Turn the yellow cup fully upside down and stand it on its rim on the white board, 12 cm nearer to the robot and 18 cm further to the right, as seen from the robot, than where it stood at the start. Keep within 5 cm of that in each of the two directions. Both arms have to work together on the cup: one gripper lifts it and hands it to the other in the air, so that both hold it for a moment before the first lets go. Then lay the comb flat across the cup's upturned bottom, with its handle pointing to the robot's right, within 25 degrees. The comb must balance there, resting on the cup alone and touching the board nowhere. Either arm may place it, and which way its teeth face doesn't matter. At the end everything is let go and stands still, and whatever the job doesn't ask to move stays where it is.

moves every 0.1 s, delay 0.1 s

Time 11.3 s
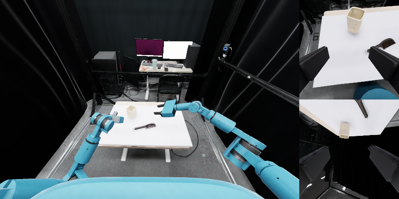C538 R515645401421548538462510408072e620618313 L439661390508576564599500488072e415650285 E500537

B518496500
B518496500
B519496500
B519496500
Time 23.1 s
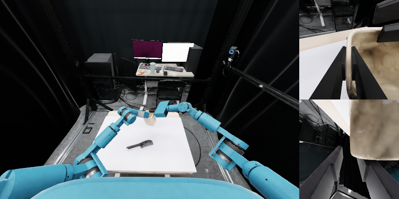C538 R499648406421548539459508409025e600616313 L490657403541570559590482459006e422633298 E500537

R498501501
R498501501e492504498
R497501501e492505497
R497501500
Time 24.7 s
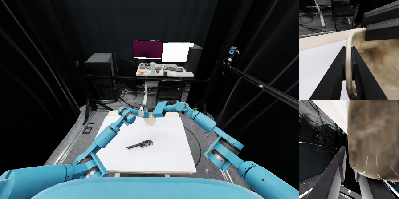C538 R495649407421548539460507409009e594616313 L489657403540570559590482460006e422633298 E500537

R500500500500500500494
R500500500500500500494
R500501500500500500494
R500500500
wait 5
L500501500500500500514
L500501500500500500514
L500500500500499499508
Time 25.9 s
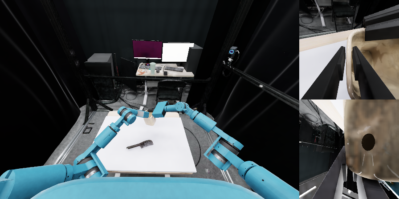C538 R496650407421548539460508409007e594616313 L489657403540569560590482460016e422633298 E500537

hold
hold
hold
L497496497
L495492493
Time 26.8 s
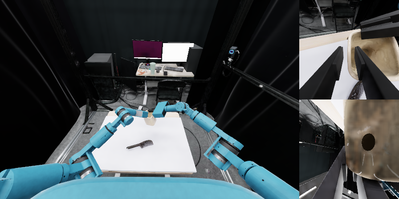C538 R496650407421548539460508409007e594616313 L487653400541569560590481460020e415633300 E500537

L496493493
L495492492e482497507
L497495495e480495510
L495495495501501501510
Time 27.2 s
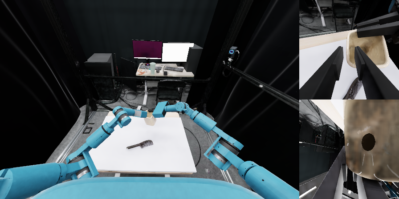C538 R496650407421548539460508409007e594616313 L486650397541569560590481461020e411633301 E500537

L496492491500500501510
L498495494
L498495494500500499505e489498504
L496493491500500499505e486498504
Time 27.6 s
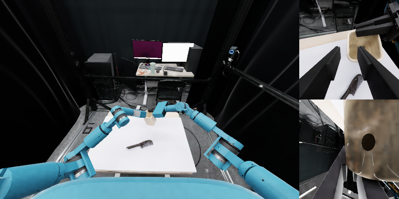C538 R496650407421548539460508409007e594616313 L485647395541569560590482460030e408633302 E500537

L497495495
L498495495500500500505
L496493491500500500505
L498495494
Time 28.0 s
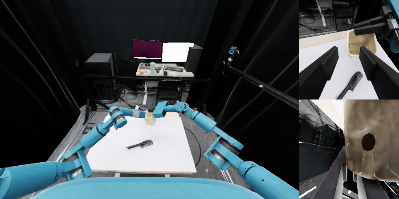C538 R496650407421548539460508409007e594616313 L483644391541569560590482460038e404632303 E500537

L500499498
Le496498502
Le496498503
hold
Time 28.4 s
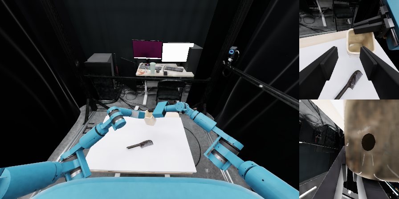C538 R496650407421548539460508409007e594616313 L483644390541569560590482460039e403632303 E500537

hold
hold
L501505499499501502500e501499502
L503519495497505508500e505496504
L505535490494510515500e511493507
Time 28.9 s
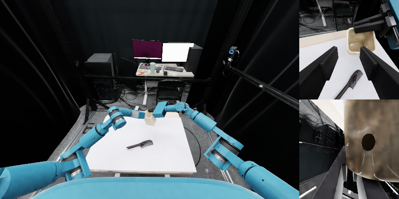C538 R496650407421548539460508409007e594616313 L483645390540570559590482460039e403632303 E500537

L505546484491515521500e517490509
L502552478489519525500e521487511
L497553472487522526500e522485512
L490550467484523526500e523483511
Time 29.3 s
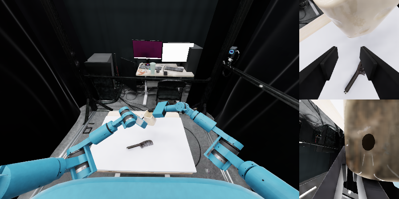C538 R496650407421548539460508409007e594616313 L484665382527587541581503441039e410628307 E500537

L486541466483524525500e525481511
L482531466483523522500e524482510
L480521468484520519500e521483508
L481513474485517515500e518485507
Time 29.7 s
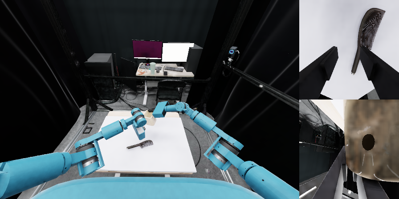C538 R496650407421548539460508409007e594616313 L477684367499599511550510414039e420621311 E500537

L485507481488513511500e514488505
L491503489494507506500e507493503
L497500497498502502500e501498501
hold
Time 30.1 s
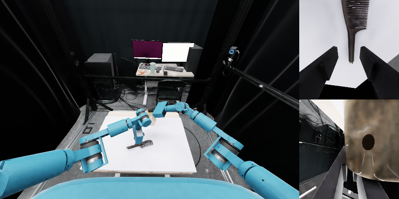C538 R496650407421548539460508409007e594616313 L471688358483598495531501405039e426615313 E500537

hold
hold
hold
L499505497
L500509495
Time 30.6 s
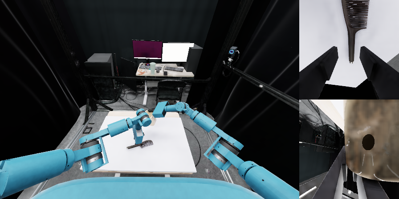C538 R496650407421548539460508409007e594616313 L471688358482598495530501405039e427615314 E500537

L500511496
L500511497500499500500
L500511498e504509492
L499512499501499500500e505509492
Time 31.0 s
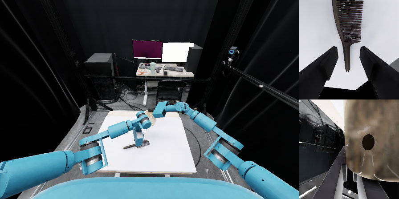C538 R496650407421548539460508409007e594616313 L471692356482598495531501405039e426617312 E500537

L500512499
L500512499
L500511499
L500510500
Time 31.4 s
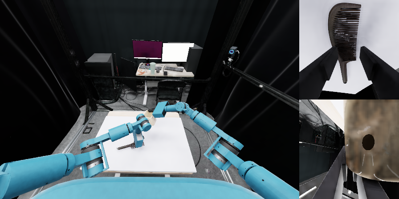C538 R496650407421548539460508409007e594616313 L471697356483598495532501405039e427620310 E500537

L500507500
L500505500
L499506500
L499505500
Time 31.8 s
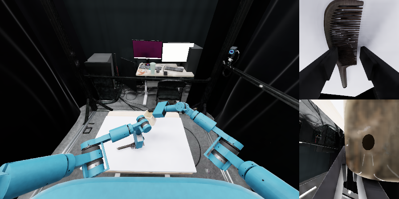C538 R496650407421548539460508409007e594616313 L471700356483598496532501405039e428620309 E500537

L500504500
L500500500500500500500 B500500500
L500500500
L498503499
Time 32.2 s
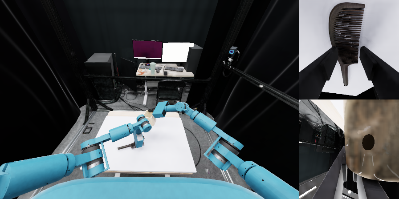C538 R496650407421548539460508409007e594616313 L471699357482598497531502405039e428620310 E500537

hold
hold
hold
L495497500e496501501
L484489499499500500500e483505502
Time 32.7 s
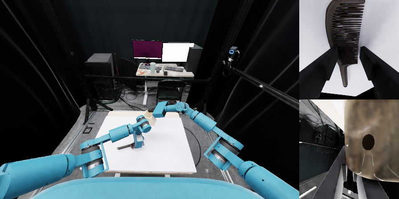C538 R496650407421548539460508409007e594616313 L470699357482598497531502405039e426621310 E500537

L471481498e470508502
L463475498499501500500e462510502
L463476497e464508501
L475485497e475506500
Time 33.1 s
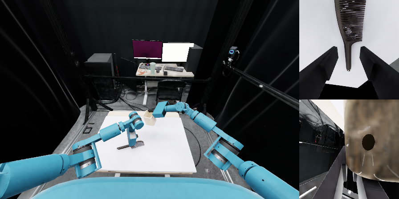C538 R496650407421548539460508409007e594616313 L457690356482598495531501405039e416623310 E500537

L490495499e490503499
hold
hold
hold
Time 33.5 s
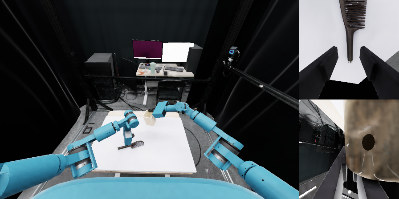C538 R496650407421548539460508409007e594616313 L453687355482598495531501405039e410625310 E500537

hold
L500506499
L500512498
L499514497
L499514498
L500514499
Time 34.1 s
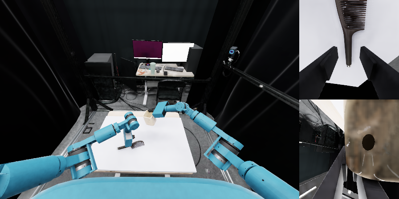C538 R496650407421548539460508409007e594616313 L453692354482598495531501405039e410626309 E500537

L500513500500499499500e505508492
L499508500e505507493
L500508498
L500510500
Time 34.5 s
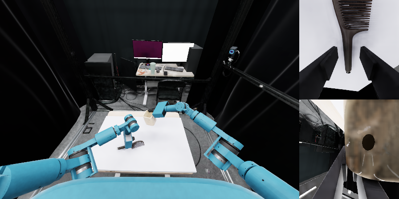C538 R496650407421548539460508409007e594616313 L453697354483598495532501405039e411628306 E500537

L500509500
L500507499
L500506500
L500505500
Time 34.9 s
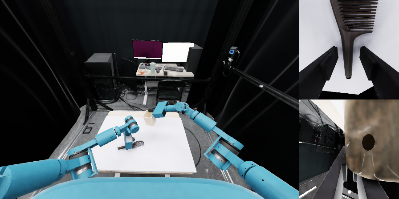C538 R496650407421548539460508409007e594616313 L453700354483598495532500405039e412629306 E500537

L499504500
L500502500500501500461
L500500500500500501461
L499500500500500501474
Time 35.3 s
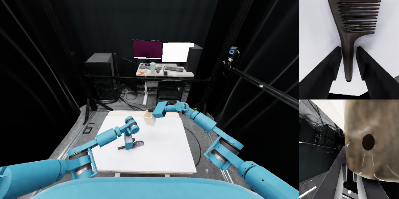C538 R496650407421548539460508409007e594616313 L453701354483598495531500405022e412629306 E500537

L500501500500500500483
L500501500500500500483
L500500500500500500483
L500494500
L500488500
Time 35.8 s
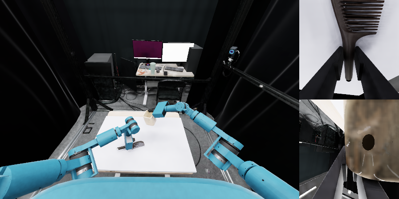C538 R496650407421548539460508409007e594616313 L453701354483598495531501405018e412629306 E500537

L501490500
L500490500
L500487500
L500490501
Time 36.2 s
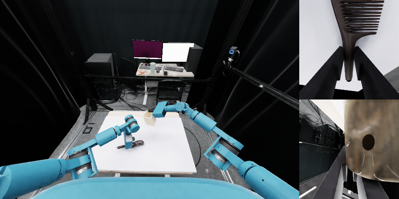C538 R496650407421548539460508409007e594616313 L453696354482598495531501405018e412629306 E500537

L500496501
hold
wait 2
L479488516500492501490e491491509
L436459548500475502490e473469528
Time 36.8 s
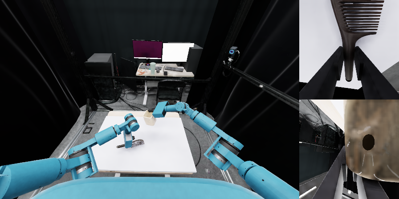C538 R496650407421548539460508409007e594616313 L451693355483598494533501406018e410626308 E500537

L412433564501464500490e461451538
L432439549501471498490e468458529
L472472520501488499490e487480512
L495494504
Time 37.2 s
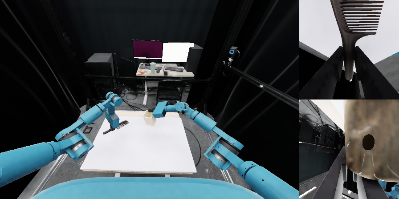C538 R496650407421548539460508409007e594616313 L424672375486598489567501426018e399612319 E500537

hold
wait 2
R499502498499500502494e500502499
R493504493494502506494e499505497
R487507488487505510494e496509494
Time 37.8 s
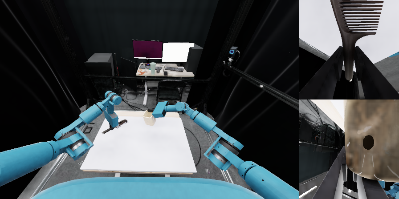C538 R495650407420547539459505409007e594617312 L423671376486598489569501427018e398611320 E500537

R481510482482506515494e495513491
R477511476477507520494e494516487
R475513474471509523494e493519484
R474513473467511525494e492521481
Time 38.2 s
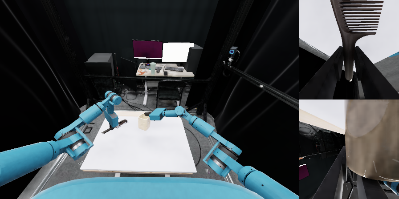C538 R487654399413536534453465419006e592623308 L423671376486598489569501427018e398611320 E500537

R476513472463512527494e492523478
R478514473459513529494e491523476
R481516475457514529494e490523474
R485518477455514530494e490522473
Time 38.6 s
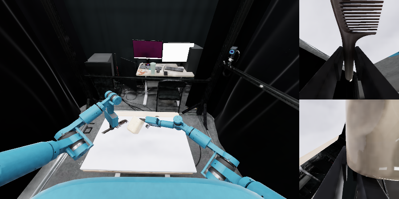C538 R477659388409517537470410467006e588632298 L423671376486598489569501427018e398611320 E500537

R488522479454514530494e489521472
R492525482453514529494e489520471
R494527481454514528494e489518470
R497530482456514527494e490517470
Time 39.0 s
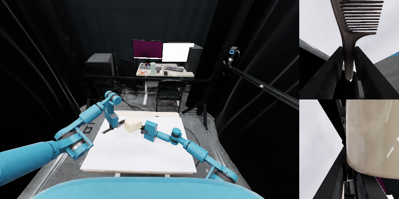C538 R473667380412507547510406531006e584640288 L423671376486598489569501427018e398611320 E500537

R498532481459513525494e490514472
R500532482462512523494e491512474
R500530482466511521494e492510477
R500528483471510517494e494508480
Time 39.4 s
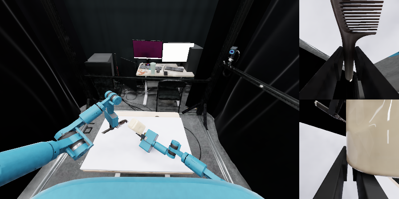C538 R472682372422510562554461575006e580647275 L423671376486598489569501427018e398611320 E500537

R500524484476508514494e495506483
R500517488483505510494e496504488
R500510493491503505494e498502493
R499503497e499501498
